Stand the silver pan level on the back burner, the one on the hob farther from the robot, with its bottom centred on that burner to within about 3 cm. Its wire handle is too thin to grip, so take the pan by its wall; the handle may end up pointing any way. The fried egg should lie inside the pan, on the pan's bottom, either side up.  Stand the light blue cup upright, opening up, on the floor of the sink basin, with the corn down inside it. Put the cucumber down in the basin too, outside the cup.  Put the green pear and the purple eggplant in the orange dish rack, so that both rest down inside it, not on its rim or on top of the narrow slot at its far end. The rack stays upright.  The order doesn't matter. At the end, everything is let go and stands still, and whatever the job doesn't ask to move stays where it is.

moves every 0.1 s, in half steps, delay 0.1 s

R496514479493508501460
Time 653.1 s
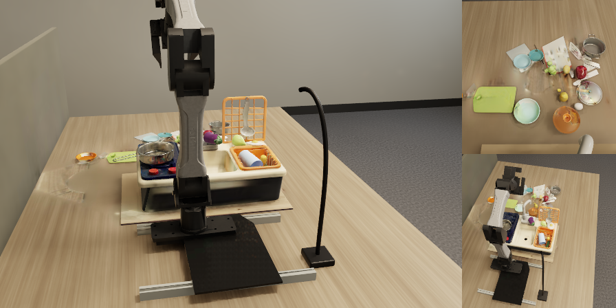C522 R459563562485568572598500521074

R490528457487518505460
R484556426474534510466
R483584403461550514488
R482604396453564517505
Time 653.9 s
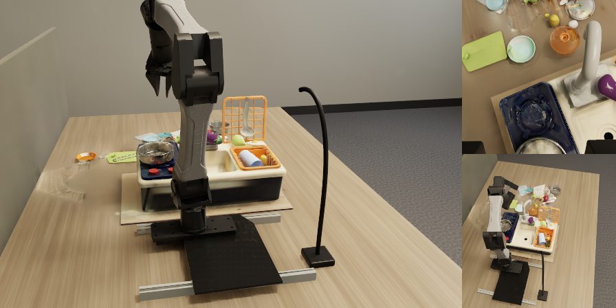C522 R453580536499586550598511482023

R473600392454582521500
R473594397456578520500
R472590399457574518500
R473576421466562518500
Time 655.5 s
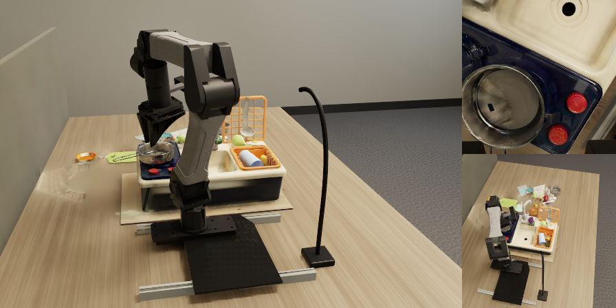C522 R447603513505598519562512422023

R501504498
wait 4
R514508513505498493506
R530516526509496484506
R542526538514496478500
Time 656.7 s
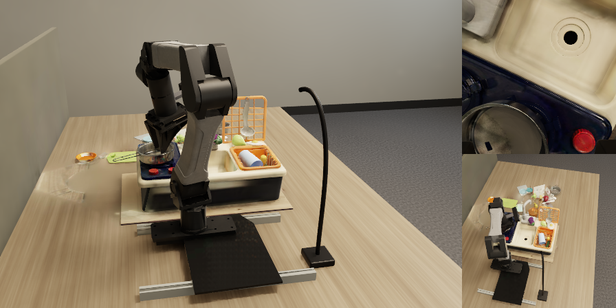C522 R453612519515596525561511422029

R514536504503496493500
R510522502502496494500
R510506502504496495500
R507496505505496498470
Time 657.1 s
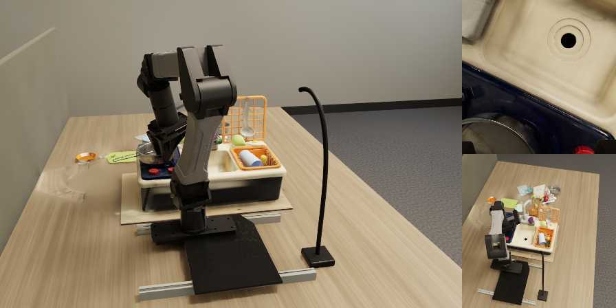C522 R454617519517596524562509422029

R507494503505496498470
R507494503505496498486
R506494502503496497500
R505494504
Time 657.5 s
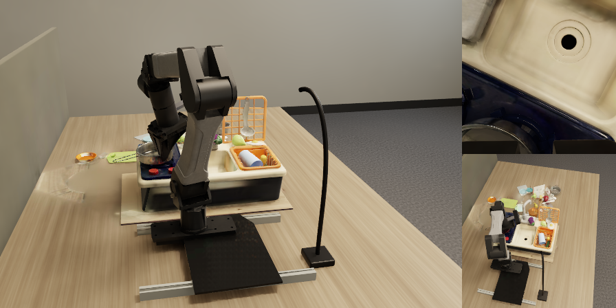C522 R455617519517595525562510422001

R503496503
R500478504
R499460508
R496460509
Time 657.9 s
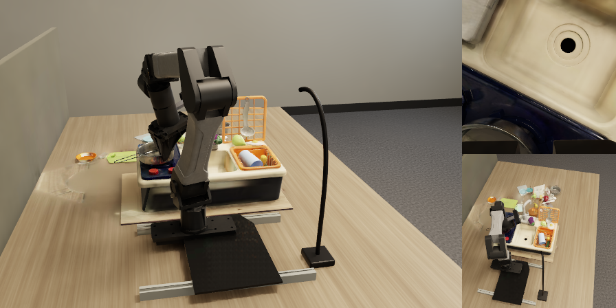C522 R456616518519595524563507423001

R490466518507500503499
R493480512
R494484508
R494484508
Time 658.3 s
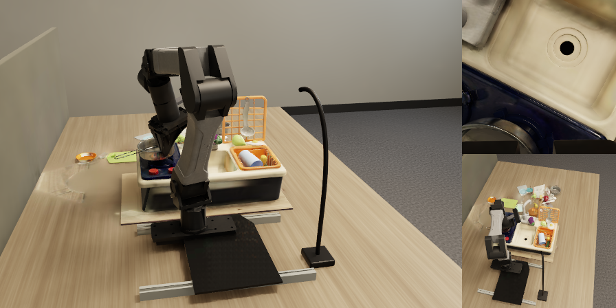C522 R456614519518595526563509423001

R494484508
R492488508
R496494505
hold
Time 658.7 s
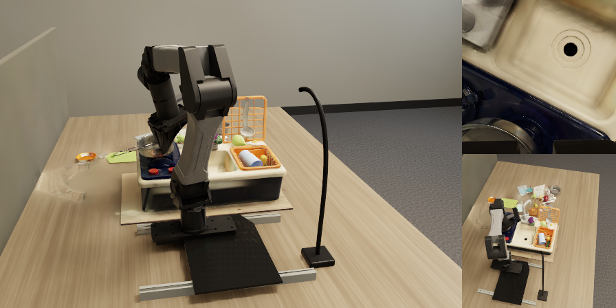C522 R455612521517595527563511423001

hold
hold
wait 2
R494500524501500503499
R489502545502500505499
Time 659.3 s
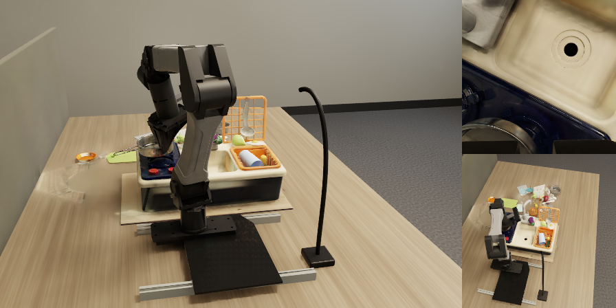C522 R455612521518595527563510423001

R489506576
R489508591
R491512581498496504499
R491514566497494503499
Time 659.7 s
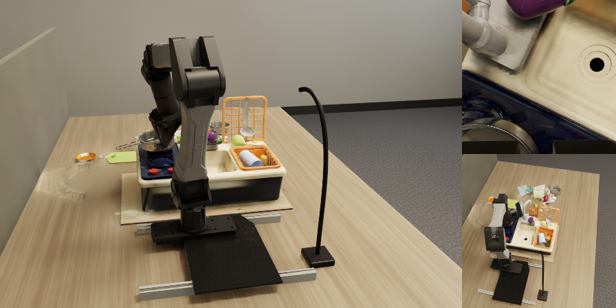C522 R454613536518594528561512422001

R497516538497494501499
R500518526498494499499
R500514509
R499508506
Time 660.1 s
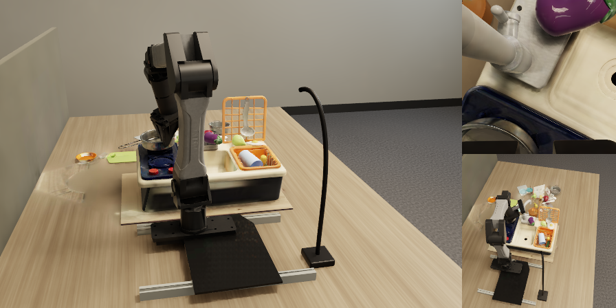C522 R454615540518595527562510423001

R501506503
R501504503
R501504503499500502520
R499504502499500502520
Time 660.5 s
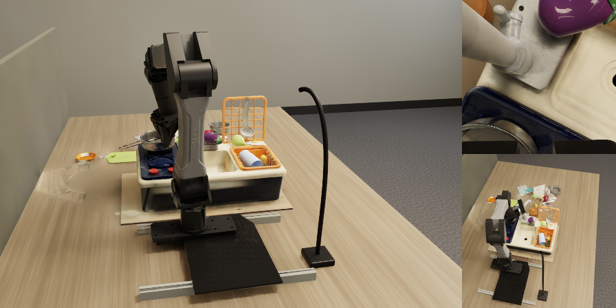C522 R454616541518595527563510423003

R499504502499500502516
R498504499
R498504499
R499504497
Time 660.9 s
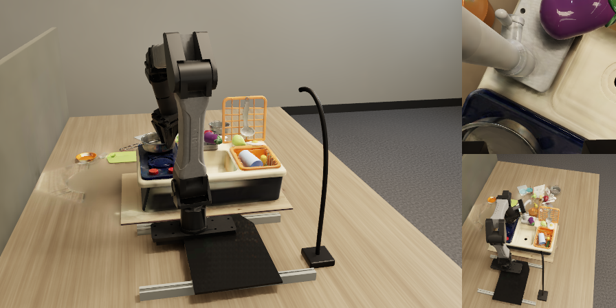C522 R454616541518595527563510423021

R499504497
hold
hold
hold
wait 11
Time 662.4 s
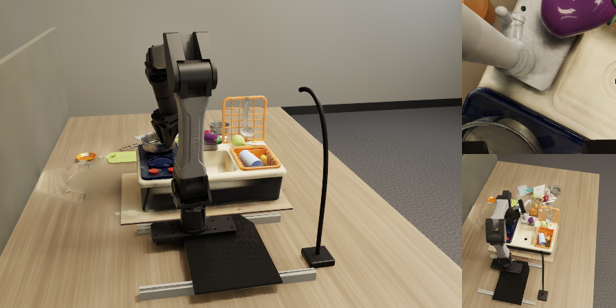C522 R453616541517595527563511423021

hold
R498480504
R496458509502500501500
R497442512506502502500
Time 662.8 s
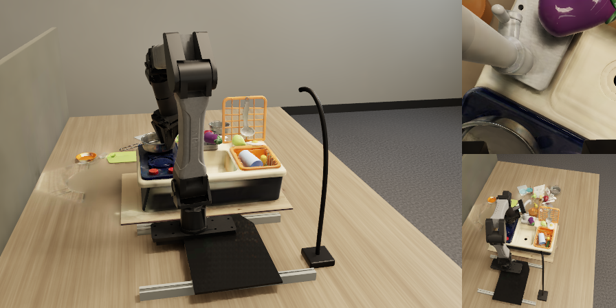C522 R454616539519595524563507423021

R495428522513504506500
R521440511517522516533
R544450504522540525533
R567454496530556532519
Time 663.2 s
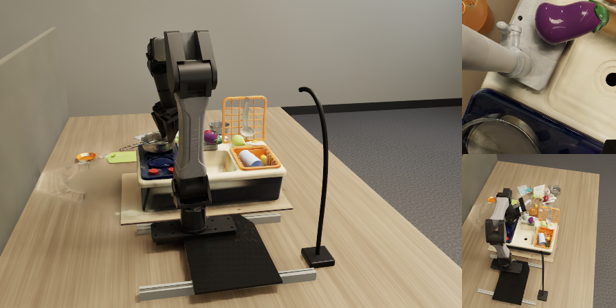C522 R456610541517595527558512420045

R572464490528564536500
R573474488524568541500
R571476492523568543500
R569478491522568544500
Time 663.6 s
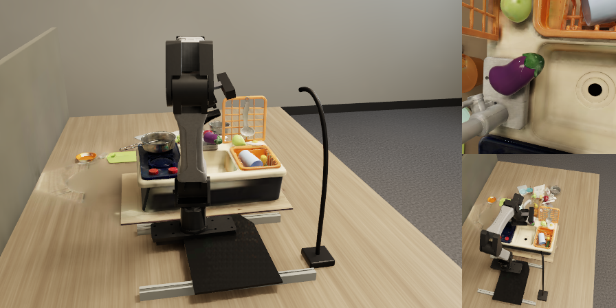C522 R473605540512592537517534408054

R568476490520568544500
R568478490513570545500
R569478493508570547500
R571478496503570547500
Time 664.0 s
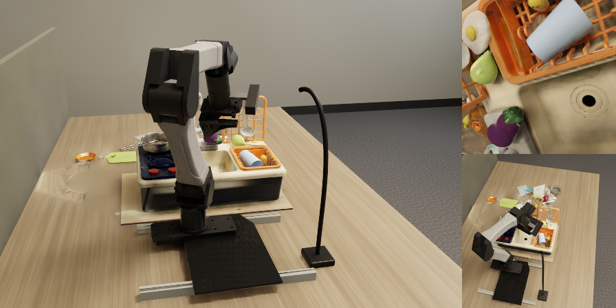C522 R487602538509592539471540413054

R574474501502570546500
R577468509502570545500
R580458511501572542500
R581460509500572541500
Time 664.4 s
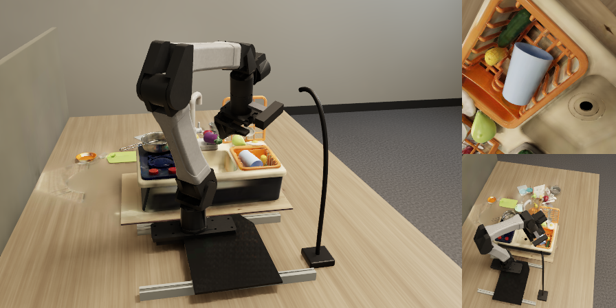C522 R500603536500595532431523431054

R584466508499572539500
R571476511498558530500
R557486514497542523500
R534506517496522514500
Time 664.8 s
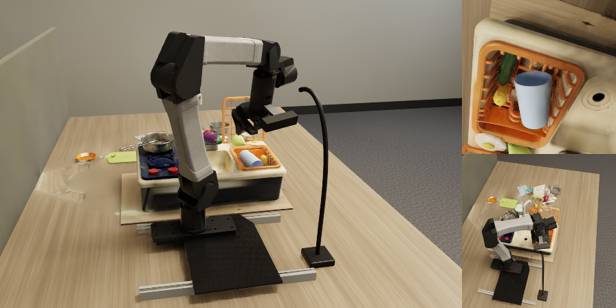C522 R511603536491596527410504456054

R519526517495510507500
R510516513
R504510506
R500504500
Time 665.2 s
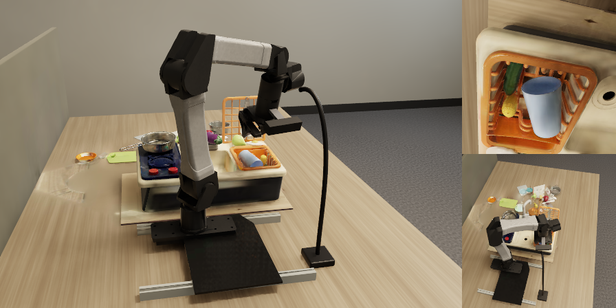C522 R514605537490596527409502459054

hold
hold
hold
R504520491498500504500
R510536482499498508500
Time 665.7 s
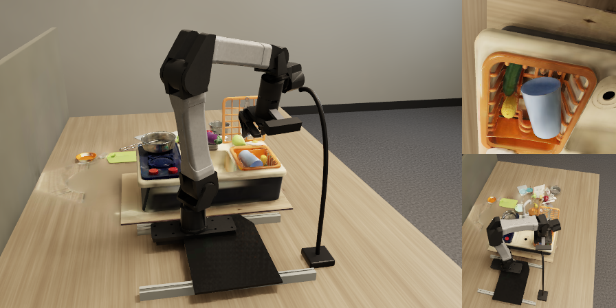C522 R514606537490596526408501460054

R508554475497496512500
R510562472496494514500
R506556476497492512500
R503550482500492509500
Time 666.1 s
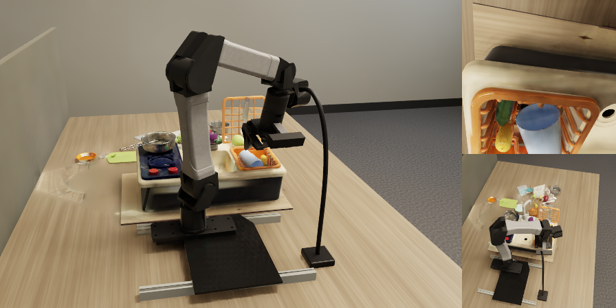C522 R516616533482596522408492461054

R498540495502494505500
R490536502502494505500
R488526508503494503500
R490520509
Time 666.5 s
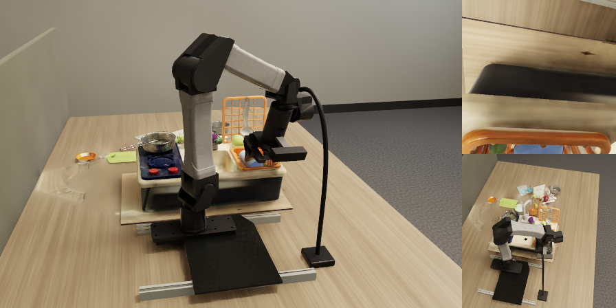C522 R516623532480596522409490460054

R490516509
R490514509
R491516505499498502500
R494518504
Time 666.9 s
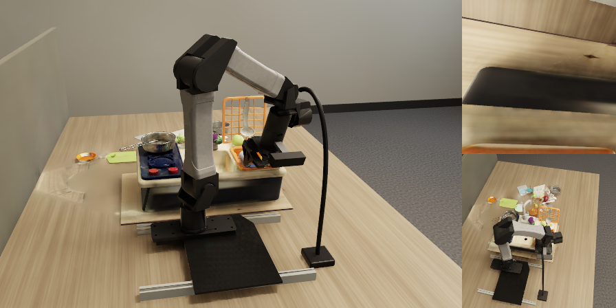C522 R515626533480595522410490458054

R497512503
R497508503
hold
hold
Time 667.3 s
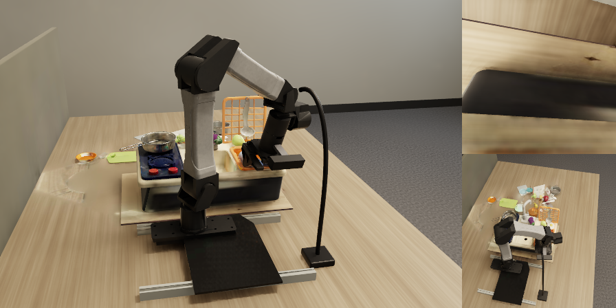C522 R515628533479595521410490458054

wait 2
R497500501498500499493
R497500501498500499493
R500500500501500498487
R501500498501500498493
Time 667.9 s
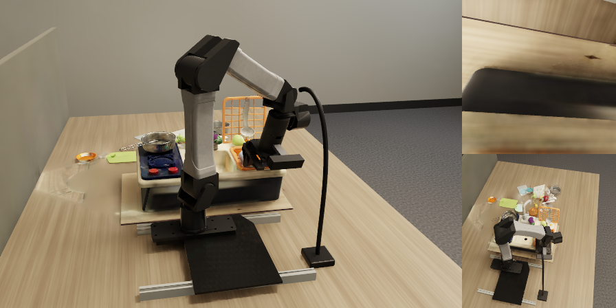C522 R514628534479595521410490458046

R501500498500500500487
R499500497498500499487
R499500497500500500493
R499500497500498500493
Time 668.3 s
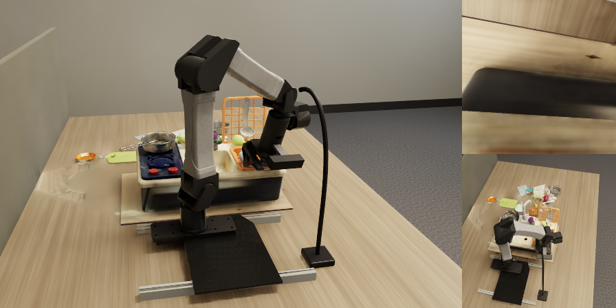C522 R514628534479595521410490459044

R506472502502498496493
R512444507503500493490
R514420508503500493490
R519404512507498490490
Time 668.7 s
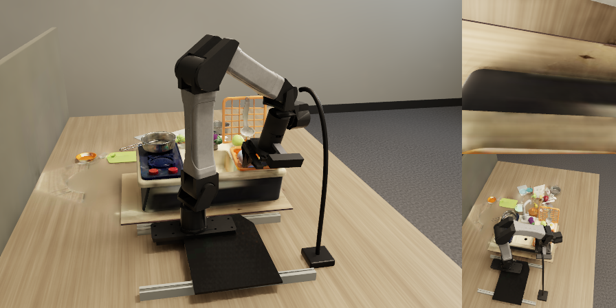C522 R514625533477595519410486459044

R517416512508498491490
R513436510508498492490
R510456507506498492490
R512464507508498492490
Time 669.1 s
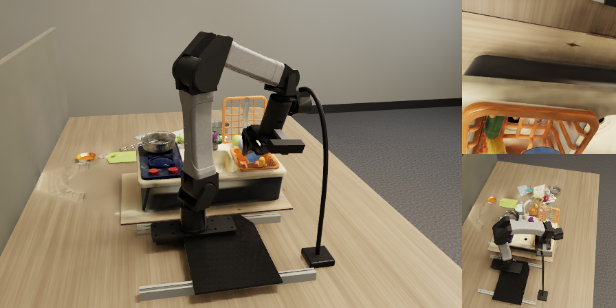C522 R513618533476595518410486459044

R515468511508498491490
R515468511508498491490
R515468511509498489490
R515468511509498489490
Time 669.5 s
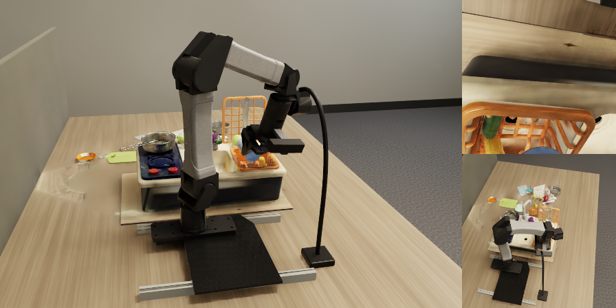C522 R513617532476595518410485459044

R511474509508498492490
R508484506504500495490
R502494501
hold
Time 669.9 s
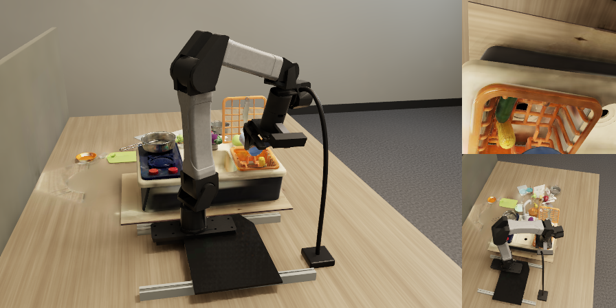C522 R515614534480596521410491458044

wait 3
R490506493493488486490
R478512486486476472490
R469512480479464454490
R469516476473458442490
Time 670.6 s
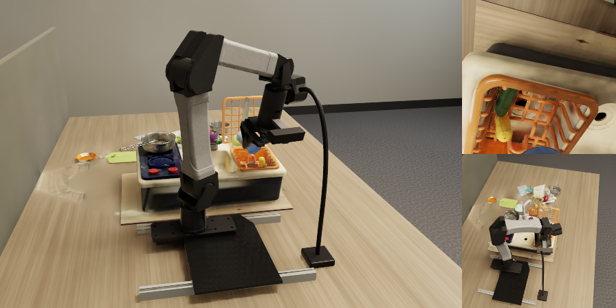C522 R512612534490598518414501449044

R473520471468456438490
R479522469465458435490
R487522470466462433490
R492520473467464429490
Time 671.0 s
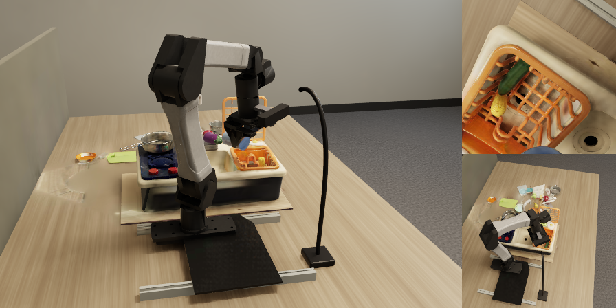C522 R504610533519598510435521427044

R499518473466466427490
R500514476467466425490
R502514479467466425490
R506514481468466423490
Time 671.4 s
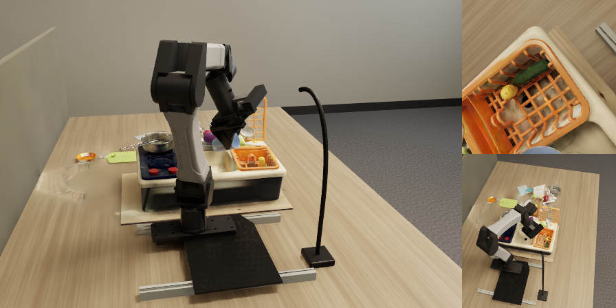C522 R499610533550586509466528410044

R508512486469466421490
R509512495469464421490
R510510507471462420490
R510506513474458419490
